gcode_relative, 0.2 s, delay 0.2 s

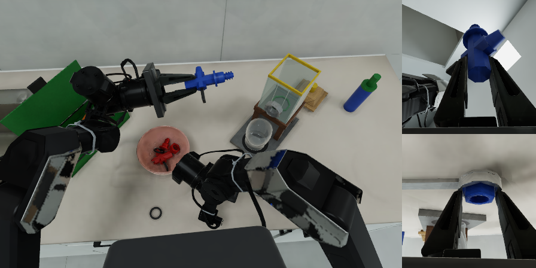R 321 -84 25, 42 -21 -88, 46 89 0, 30. L 436 -10 305, 2 -98 17, 52 16 84, 20. Camera 98 -2 722, 47 -4 -88, -9 -100 0

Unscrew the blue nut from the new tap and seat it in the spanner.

T1 G91 G1 X1.1 Y-0.3 Z3.0 A0.2 B-0.5 C-0.2 S42.6
T2 G91 G1 X0.0 Y0.0 Z0.0 A0.0 B0.0 C0.0 S0.0
